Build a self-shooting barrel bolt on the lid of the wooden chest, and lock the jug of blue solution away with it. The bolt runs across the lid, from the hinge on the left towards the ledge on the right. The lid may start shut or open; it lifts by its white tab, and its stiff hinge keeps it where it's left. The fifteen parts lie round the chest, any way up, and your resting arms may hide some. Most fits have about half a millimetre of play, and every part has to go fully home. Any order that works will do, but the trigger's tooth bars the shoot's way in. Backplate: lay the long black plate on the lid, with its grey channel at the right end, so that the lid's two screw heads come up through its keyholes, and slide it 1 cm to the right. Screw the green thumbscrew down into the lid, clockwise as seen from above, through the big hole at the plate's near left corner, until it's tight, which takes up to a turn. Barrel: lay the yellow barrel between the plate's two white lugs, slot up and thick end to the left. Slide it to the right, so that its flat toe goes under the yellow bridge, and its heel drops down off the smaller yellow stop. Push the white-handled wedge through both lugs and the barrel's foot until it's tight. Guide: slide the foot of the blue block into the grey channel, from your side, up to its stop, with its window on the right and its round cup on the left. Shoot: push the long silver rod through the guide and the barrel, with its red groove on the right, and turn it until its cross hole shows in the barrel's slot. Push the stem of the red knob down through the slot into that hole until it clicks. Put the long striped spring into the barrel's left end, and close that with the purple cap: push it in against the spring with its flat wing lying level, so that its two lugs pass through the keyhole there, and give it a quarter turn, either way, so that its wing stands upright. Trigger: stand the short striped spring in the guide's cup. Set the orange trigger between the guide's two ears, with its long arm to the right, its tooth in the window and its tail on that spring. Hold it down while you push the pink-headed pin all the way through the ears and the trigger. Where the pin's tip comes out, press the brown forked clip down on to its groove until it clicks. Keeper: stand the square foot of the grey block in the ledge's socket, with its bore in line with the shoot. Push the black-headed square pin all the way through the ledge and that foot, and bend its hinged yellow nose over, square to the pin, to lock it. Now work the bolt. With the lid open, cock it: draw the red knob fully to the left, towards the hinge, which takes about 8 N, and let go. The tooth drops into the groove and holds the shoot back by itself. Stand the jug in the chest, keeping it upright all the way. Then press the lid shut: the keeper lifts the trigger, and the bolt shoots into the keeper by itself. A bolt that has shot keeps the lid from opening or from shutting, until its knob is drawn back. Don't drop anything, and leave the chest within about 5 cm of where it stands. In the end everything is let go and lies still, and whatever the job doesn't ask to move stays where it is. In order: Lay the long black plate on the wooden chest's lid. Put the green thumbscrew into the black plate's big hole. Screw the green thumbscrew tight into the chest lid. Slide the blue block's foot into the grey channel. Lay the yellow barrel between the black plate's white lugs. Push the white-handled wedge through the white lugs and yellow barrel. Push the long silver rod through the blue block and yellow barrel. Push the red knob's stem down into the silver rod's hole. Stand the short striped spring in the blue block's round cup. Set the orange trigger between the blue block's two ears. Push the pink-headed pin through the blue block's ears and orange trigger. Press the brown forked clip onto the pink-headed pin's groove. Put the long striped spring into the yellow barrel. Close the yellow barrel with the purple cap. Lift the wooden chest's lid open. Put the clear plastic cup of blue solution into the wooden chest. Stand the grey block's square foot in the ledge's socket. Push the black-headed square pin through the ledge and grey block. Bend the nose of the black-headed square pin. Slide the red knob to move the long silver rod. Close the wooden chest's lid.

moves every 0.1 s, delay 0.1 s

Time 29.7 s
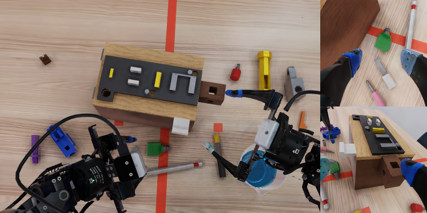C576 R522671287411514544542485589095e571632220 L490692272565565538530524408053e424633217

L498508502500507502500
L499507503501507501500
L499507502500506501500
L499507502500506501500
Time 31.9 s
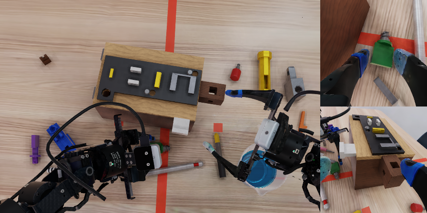C576 R522671287411514544542485589095e571632220 L497705277567568528516524404029e434639227

L500500501500500500472
L500500501500500500472
L500500500500500500472
L499493499
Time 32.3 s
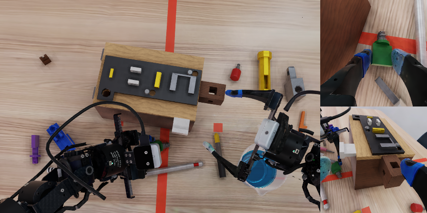C576 R522671287411514544542485589095e571632220 L497705277567568529516525404029e433639227

L498486497499500501490
L498482497
L498483497
L497491497
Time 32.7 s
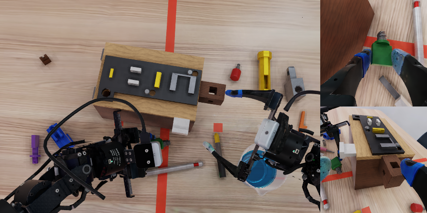C576 R522671287411514544542485589095e571632220 L498698277567569529515525404029e431638226

L498498498
L498502498
L499501498
L499501498
L499501498
hold
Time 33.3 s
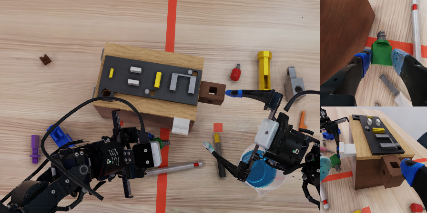C576 R522671287411514544542485589095e571631219 L497697277567569529515525404029e430638226

hold
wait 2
R500495496507502496500
R501489492514504492500
R500489487515505492495
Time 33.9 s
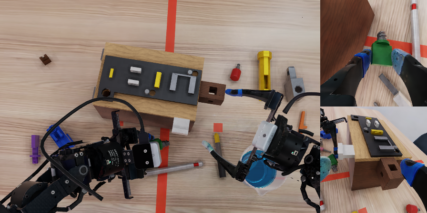C576 R522668287414514549544473586095e572631216 L497697277567569528515525404029e430638226

R498492485515506492495
R495495484515506493486
R494497484514506494488
R494498485514506494481
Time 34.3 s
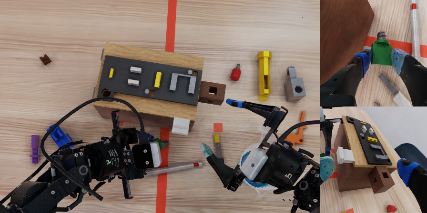C576 R521665283420510559547452574082e574629209 L497697277567569528515525404029e430638226

R494497487515506494486 Le497497505
R496494488515506493480 L504487495495497499490e494496501
R496493489515505494486 L507473491491494499490
R499491488516505494481 L512463493490492496490
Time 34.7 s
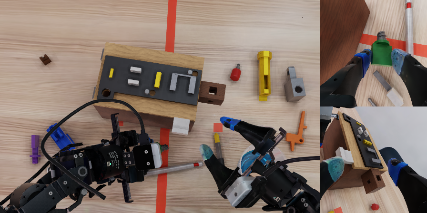C576 R520662278426503568546429553054e573628202 L498692275565571527520518404029e429637225

R501491487515506493487 L512466490488493497490
R502490485514506492486e503492487 L512466494488493497490
R502489483514505492491 L513463498489493496490
R502494487508502495495 L511475500494496497490
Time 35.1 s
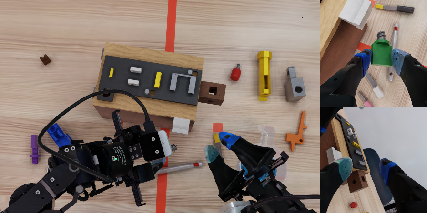C576 R520657274433494574540414530034e573626197 L501680271564574520531499405029e429637225

R502493487507503495500 L511474501494496497490
R504486487511505492500e494493478 L512468500490494498490
R502488487508503494500e491495477 L513469503493496496490
R502495493503503499500 L513468504493496496490e508501518
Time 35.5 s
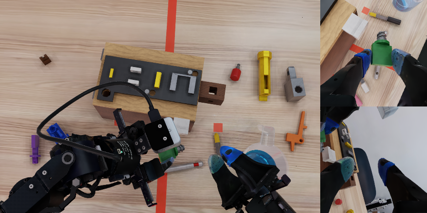C576 R521653269434492575533407519033e572624192 L505669271565574515536488407029e432638228

R501499497 L510469503491495499490
L513467504494497498490
Re488505490 L510478504497498497490
Re485506489 L508482502497499498490
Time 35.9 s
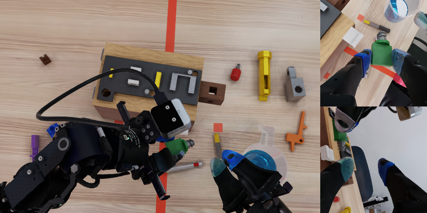C576 R521652268434491575532407518033e570624189 L508660271565576511541478412029e435638234

L505484501495498499490e498492519
R499501499 L507482502497498498490e495490521
L503487503498499500490
Re488505492 L503490502498499500490
